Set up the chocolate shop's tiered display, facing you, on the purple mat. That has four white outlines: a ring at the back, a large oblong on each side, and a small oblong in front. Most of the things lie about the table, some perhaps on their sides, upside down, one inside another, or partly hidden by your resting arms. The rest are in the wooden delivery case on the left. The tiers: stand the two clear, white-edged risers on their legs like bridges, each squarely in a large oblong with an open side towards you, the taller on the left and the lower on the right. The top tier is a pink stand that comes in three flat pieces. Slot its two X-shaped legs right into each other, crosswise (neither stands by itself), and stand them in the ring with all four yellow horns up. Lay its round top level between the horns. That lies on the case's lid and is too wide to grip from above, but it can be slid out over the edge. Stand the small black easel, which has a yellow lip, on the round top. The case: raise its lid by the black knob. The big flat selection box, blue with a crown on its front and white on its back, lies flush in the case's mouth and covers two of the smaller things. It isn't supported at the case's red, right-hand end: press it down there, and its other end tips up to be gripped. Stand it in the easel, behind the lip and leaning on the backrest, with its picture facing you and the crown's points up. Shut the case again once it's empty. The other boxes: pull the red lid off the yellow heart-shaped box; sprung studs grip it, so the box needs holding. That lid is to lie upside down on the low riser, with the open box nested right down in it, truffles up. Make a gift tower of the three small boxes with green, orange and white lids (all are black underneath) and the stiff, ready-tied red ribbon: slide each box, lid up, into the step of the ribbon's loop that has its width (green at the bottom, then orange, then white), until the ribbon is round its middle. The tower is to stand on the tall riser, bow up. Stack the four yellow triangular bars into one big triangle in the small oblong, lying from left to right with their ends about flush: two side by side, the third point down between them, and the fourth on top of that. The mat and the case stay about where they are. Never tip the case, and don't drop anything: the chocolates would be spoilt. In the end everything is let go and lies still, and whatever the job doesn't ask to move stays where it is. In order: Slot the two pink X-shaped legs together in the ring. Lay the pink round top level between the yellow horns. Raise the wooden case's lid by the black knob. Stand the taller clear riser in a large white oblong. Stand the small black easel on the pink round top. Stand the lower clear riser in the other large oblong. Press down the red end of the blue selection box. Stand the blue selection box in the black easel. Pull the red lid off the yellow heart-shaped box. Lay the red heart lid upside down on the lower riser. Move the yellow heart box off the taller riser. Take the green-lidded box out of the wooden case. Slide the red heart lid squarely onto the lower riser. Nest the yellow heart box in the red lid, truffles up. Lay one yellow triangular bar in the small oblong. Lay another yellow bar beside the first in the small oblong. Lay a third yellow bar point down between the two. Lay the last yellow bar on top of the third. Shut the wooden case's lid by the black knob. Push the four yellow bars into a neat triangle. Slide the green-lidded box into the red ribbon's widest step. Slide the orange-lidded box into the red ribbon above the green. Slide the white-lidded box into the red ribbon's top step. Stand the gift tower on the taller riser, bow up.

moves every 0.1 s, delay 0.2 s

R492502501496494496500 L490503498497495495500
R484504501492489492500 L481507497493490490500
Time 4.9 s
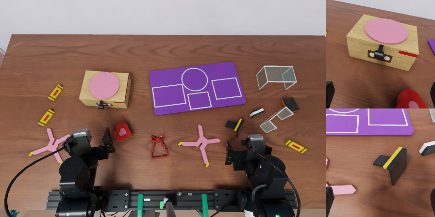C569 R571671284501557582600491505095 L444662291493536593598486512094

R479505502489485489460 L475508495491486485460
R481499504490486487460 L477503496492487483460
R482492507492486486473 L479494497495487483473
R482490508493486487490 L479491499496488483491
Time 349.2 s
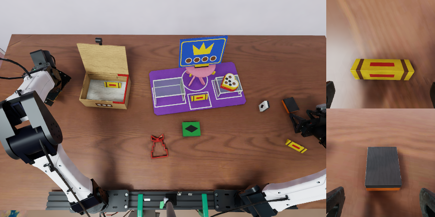C569 R643688317482551584598499522074 L387687342455587522543500590093

R500501504500498500500 L496504502
R499503508501496500500 L492508503
R499502508501497501500 L491513504
R497501505 L492516502
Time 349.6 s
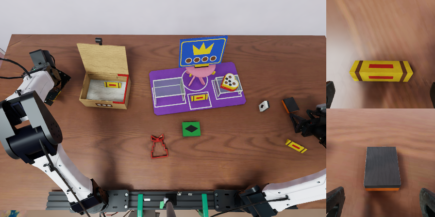C569 R644688317481551584597498523074 L386688343455586522543499590093

R497498502 L493516502
R497497501 L494515503
R496501508 L496509502
R495504514 L499504501
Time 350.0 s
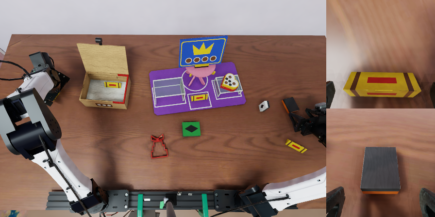C569 R644689318480551584597498524074 L383693344455586522543499590093

R494508518
R494509517
R497506511
R499505509
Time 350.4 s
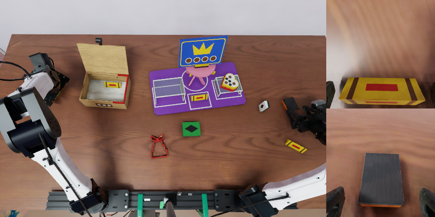C569 R642691323479550584596497526074 L382694344455586522543499590093

R501505509
R500505510
R499505508
R500505507
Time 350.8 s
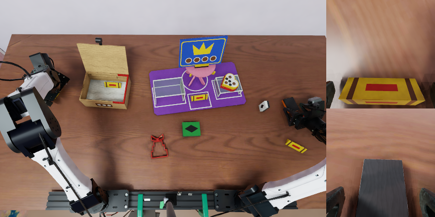C569 R642692326479549584596497526074 L382694344455586522543499590093

R501504507
R500505508
R500504507
R500503505
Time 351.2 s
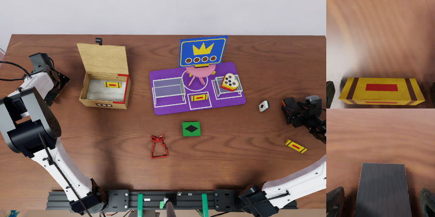C569 R641694328478550584597498526074 L382694344455586522543499590093

R502501502
R502501501
R502500501
hold
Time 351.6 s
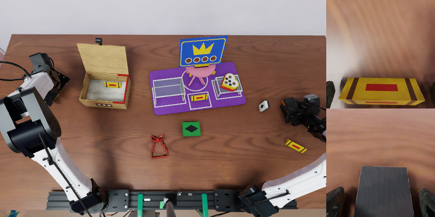C569 R640695330478550584597499526074 L382694344455586522543499590093

hold
hold
hold
R500500500500500500460 L500501499500501500460
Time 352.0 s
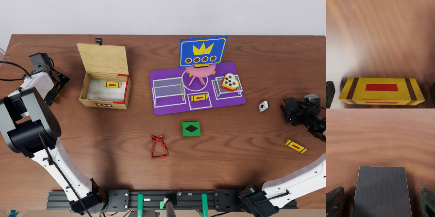C569 R641695330479550584597499525074 L382694344455586522543499590093

R500500500500500499460 L501501499500501500460
R500500500500499499460 L501501499500501500460
R499500500500499500460 L500501499500501500460
R499500500500499500460 L501501498499500500460
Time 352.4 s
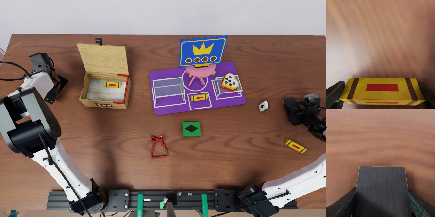C569 R641695330479550584597499525044 L382694345455586522543499590072

R499500500500499500460 L501501498499500500460
R499485499 L500486497
R499470499 L501472497
R499471500 L500471499
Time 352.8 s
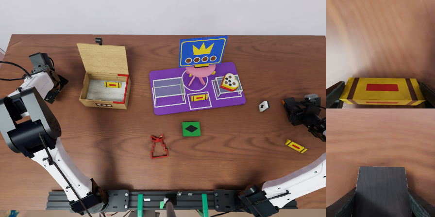C569 R641695330479551584597499525044 L382694345455586523544499590071

R502472502503500496490 L498472503503500501490
R504477503504500496490 L496474507505500502490
R503481502503500496490 L496474508505500502490
R502482502503500496490 L496474507505500502490
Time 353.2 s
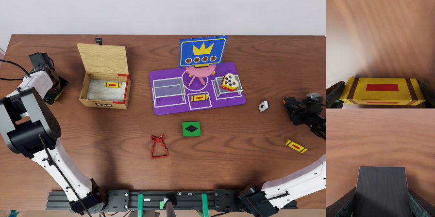C569 R640692329477552582597503525044 L383694342457589518544503590071

R503482502503500496490 L495474507505500503490
R502485502502500497490 L496477507505500502490
R500492500 L497484505503500502490
L498494501
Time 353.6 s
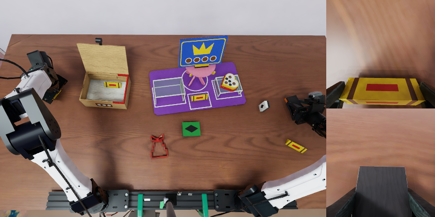C569 R641689330479551583597500525044 L383690343456588521544501590071

R498501499 L500501498
R498502499 L500503498
R499502499 L500503498
R499502499 L500503498
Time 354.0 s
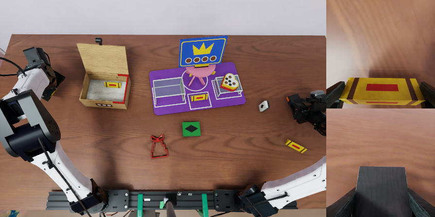C569 R641687330479550584597498525044 L382687345455586523544499590071

R499502499 L500503498
R499502499 L500503498
R499502499 L500503498
R499501499 L500502498
R499501499 L500503498
R499501499 L500503498
R494499497497503503490 L507490495
R490496495494506506490 L514477491
R488493494491509508490 L520464489
R494493497494508506490 L515468494
R495493497493509506490 L522472496
R492495495490511508490 L530479493500501500490
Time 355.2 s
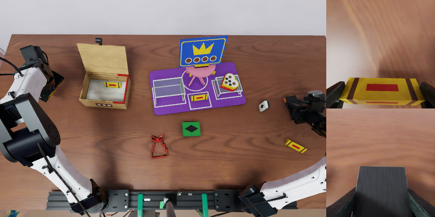C569 R637686329480554581598504521044 L384680341456587521544501590071

R490495494489512509490 L534481491
R491492495490513508490 L538481493501503500490
R492493494489514509490 L541484493502504500490
R492495493489513509490 L543489492500504499490
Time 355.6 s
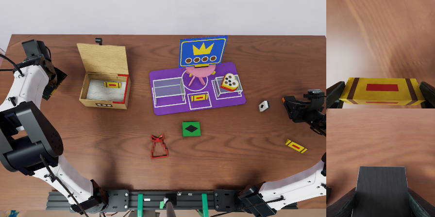C569 R633683327483561578599513512044 L392671340456587523547501588071

R492495494489513509490 L545495492500505499490
R493495494489513508490 L545499493500505500490
R492495494489514508490 L547501493500506500490
R496496496493511506490 L534501495500504500490
